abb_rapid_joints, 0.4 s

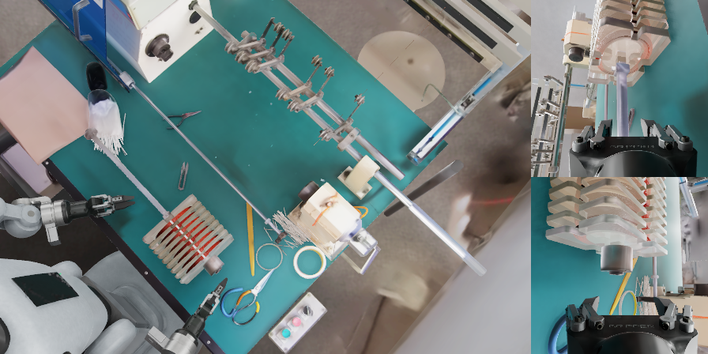R joints -121 54 21 127 -63 -15 -5, 293 -204 89, 83 20 -52, 53 -2 85, 76. L joints 106 -31 6 -106 50 11 -37, 284 170 65, 81 -53 -24, -28 2 -96, 41. Camera 365 -305 1407, 18 17 -97, 68 -73 0
T_ROB_R: MoveAbsJ [-120.9,53.9,20.9,126.9,-63.4,-15.2,-4.8], vmax, fine, tool0;
T_ROB_R: g_MoveTo 75.7;
T_ROB_L: MoveAbsJ [106.0,-31.1,6.0,-105.9,50.0,10.6,-37.3], vmax, fine, tool0;
T_ROB_L: g_MoveTo 41.1;

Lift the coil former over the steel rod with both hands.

Stop;
